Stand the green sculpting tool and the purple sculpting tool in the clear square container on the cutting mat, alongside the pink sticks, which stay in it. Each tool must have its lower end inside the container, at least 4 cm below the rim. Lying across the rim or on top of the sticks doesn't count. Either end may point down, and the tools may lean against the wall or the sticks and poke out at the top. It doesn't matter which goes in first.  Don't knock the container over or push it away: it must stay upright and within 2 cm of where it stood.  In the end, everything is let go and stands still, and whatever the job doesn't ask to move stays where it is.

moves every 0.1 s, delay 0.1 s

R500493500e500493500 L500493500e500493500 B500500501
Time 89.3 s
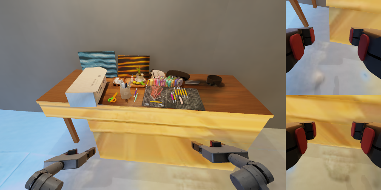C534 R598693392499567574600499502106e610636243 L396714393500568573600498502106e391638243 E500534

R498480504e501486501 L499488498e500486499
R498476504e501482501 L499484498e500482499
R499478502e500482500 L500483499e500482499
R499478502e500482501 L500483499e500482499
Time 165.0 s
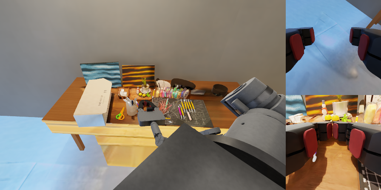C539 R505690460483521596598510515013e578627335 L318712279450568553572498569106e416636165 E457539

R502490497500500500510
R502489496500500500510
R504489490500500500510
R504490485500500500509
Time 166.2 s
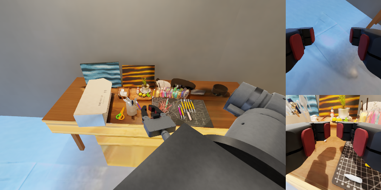C539 R509681433469521593595507530033e603624328 L318712279450568553572498569106e416636165 E457539

R496495485501490498540
R494496492501493498540
R495497495501495499531
R497498497500497500511
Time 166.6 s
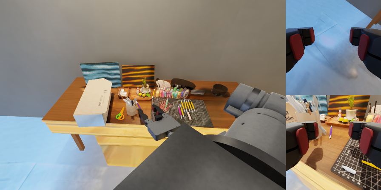C539 R508680427458521588590504543101e612618331 L318712279450568553572498569106e416636165 E457539

R498499499
hold
hold
hold
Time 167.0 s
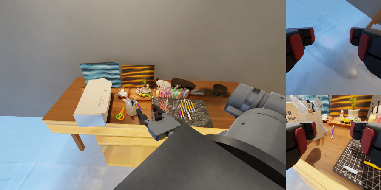C539 R507679426456521587590504544106e613617331 L318712279450568553572498569106e416636165 E457539

hold
R500500500501500500460
R500501501501500499460
R499503502500501499460
R501506504500501500469
R500507507501501500508
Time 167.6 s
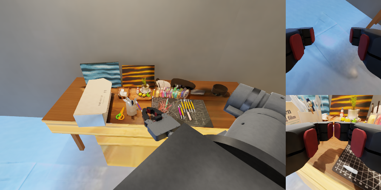C539 R507681427457521588590503544018e612618331 L318712279450568553572498569106e416636165 E457539

R499507508
R496507511500501499500
R495508514
R495507515501501500500
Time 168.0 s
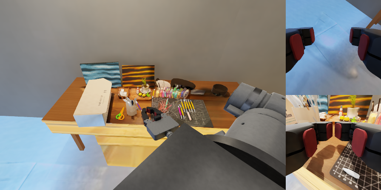C539 R506684431458521588590502543009e609620332 L318712279450568553572498569106e416636165 E457539

R494506516501501500509
R493504515500501500511
R493502514500500500512
R495502511500500500509
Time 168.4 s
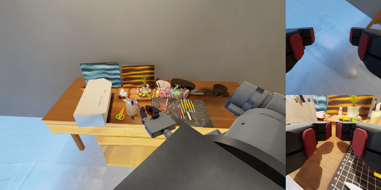C539 R504686437459521589591501542019e604621333 L318712279450568553572498569106e416636165 E457539

R497501508
R498501503
hold
hold
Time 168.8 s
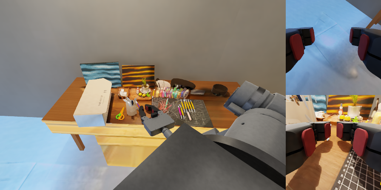C539 R503686440459521589591501542019e602621335 L318712279450568553572498569106e416636165 E457539

hold
R500500500500500500505
R500500500500500500508
R500499500500500500513
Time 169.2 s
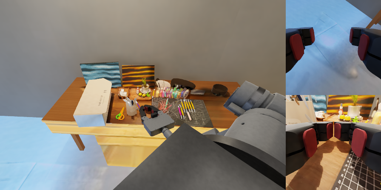C539 R503687440459521589591501542008e602621335 L318712279450568553572498569106e416636165 E457539

R500499500500500500513
R500500501500500500509
hold
hold
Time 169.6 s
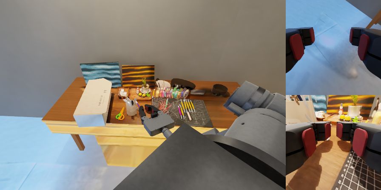C539 R503687440459521589591501542022e602621335 L318712279450568553572498569106e416636165 E457539

hold
hold
hold
hold
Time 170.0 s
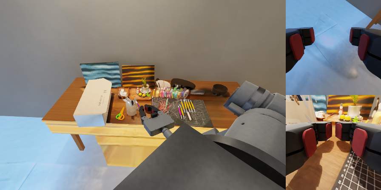C539 R503687440459521589591501542012e602621335 L318712279450568553572498569106e416636165 E457539

R500499500500500500506
R501499500500500500508
R500500500500500500513
R500500500500500500513
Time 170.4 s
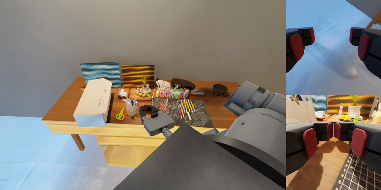C539 R503687440459521589591501542012e602621335 L318712279450568553572498569106e416636165 E457539

R500500500500500500509
hold
hold
hold
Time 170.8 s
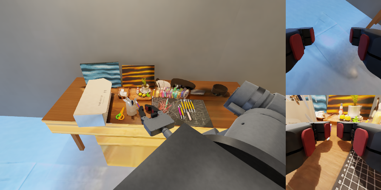C539 R503687440459521589591501542017e602621335 L318712279450568553572498569106e416636165 E457539

hold
R500500500500500500509
R500500500500500500513
R500499500500500500513
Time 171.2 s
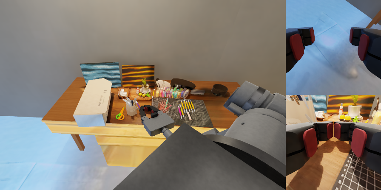C539 R503687440459521589591501542012e602621335 L318712279450568553572498569106e416636165 E457539

R500499500500500500508
hold
hold
hold
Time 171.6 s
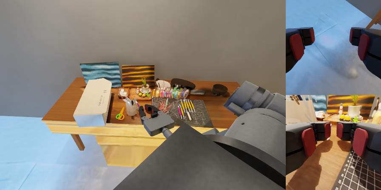C539 R503687440459521589591501542021e602621335 L318712279450568553572498569106e416636165 E457539

hold
hold
hold
R500500500500500500506
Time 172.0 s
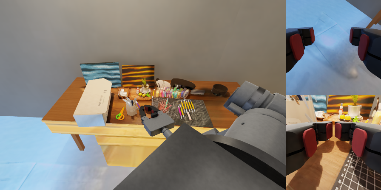C539 R503687440459521589591501542010e602621335 L318712279450568553572498569106e416636165 E457539

R500500500500500500509
R500500500500500500513
R500500500500500500507
hold
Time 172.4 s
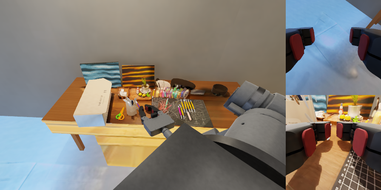C539 R503687440459521589591501542022e602621335 L318712279450568553572498569106e416636165 E457539

hold
hold
hold
hold
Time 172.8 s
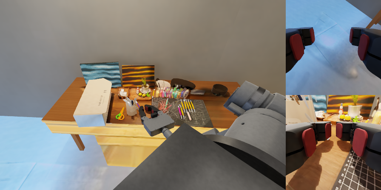C539 R503687440459521589591501542014e602621335 L318712279450568553572498569106e416636165 E457539

R500500499500500500505
R500500500500500500509
R500500500500500500509
R500499499500500500510
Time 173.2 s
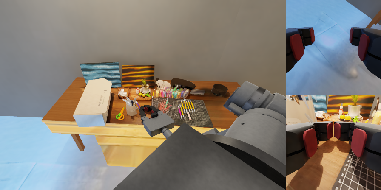C539 R503687440459521589591501542008e602621335 L318712279450568553572498569106e416636165 E457539

R500499500500500500512
R500500500500500500509
hold
hold
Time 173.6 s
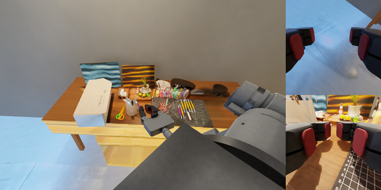C539 R503687440459521589591501542022e602621335 L318712279450568553572498569106e416636165 E457539

hold
hold
hold
hold
